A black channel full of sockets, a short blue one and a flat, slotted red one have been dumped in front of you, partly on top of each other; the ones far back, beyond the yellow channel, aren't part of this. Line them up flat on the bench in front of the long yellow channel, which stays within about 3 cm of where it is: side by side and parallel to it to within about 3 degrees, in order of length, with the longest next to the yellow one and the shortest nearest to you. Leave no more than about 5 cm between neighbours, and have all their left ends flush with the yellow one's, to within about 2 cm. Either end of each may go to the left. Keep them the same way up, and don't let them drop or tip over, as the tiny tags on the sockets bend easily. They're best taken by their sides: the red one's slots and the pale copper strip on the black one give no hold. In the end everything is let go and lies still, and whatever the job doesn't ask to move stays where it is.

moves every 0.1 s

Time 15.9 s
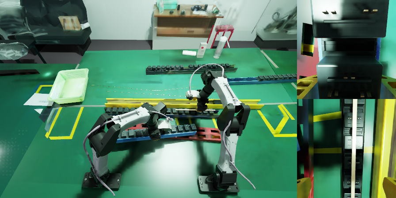C550 R579682390479598498502503600087 L510696345517598496509494401053

R481504482502505500513 L432468477509513491490
R470504472504506500500 L433473475508514491490
R452506456505506500500 L436479475508514491490
R442509447505507500500 L437484473508514492490
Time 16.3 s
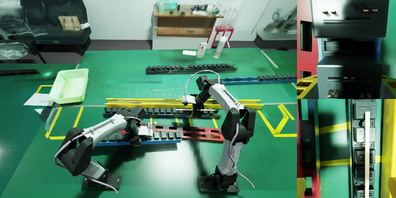C550 R569684381479598506506495600093 L484694335518598496501495400053

R440515441504508500500 L448499478507511492490
R442521441504508500500 L460511484507509493490
R450524447504507499500 L479519493504507494490
R457525453504506498500 L491520498502504495490
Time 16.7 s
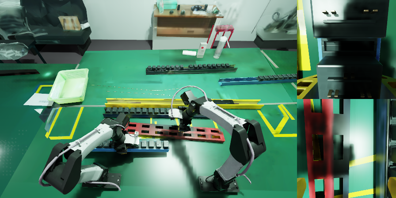C550 R548690363478596515507487599093 L468701328518598494496495400053

R471525468503505497500 L501509504503503494490
R482525479502504497500 L504502504502501494490
R494522491501503497500 L505495505502501494490
R499519496 L506492507503501494490
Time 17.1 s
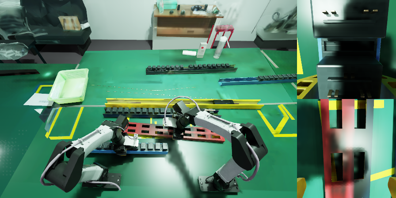C550 R541697356479596517509484598093 L468705327518598493496494400053

R500514499 L506491507503501494490
R499512499 L506491508504501494490
R499510498 L506491508504501494490
R498508498 L506491508504501494490
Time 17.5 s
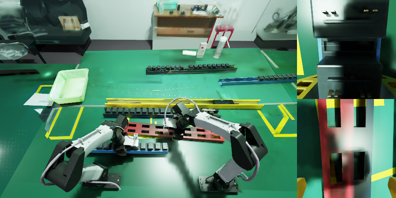C550 R542699356479596518510483598093 L468705327520598493495494400053

R498508498 L506491506503501495490
R498508498 L505492505503501496490
R498508498 L504492506503500497490
R499508498 L503493506503500498490
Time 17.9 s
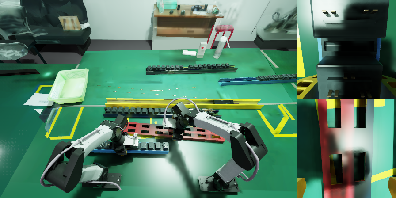C550 R541699356480596519510483598093 L469704327522597493494494400053

R500507498 L502494505
R500505499 L502495505
R500502500 L502496505
L501497504
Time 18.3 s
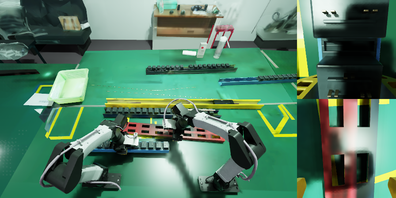C550 R541701356481597517509484598093 L469703328523597495494496400053

L500498502
hold
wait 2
R498503501
R497506503
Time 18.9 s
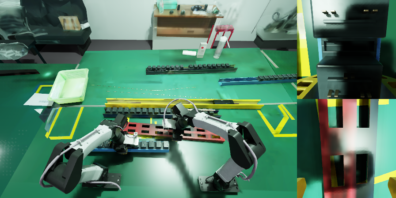C550 R541701356481596518509484598093 L469703329524597495494496400053

R495512505
R494517507
R492518510500500500500
R491517512501499500500
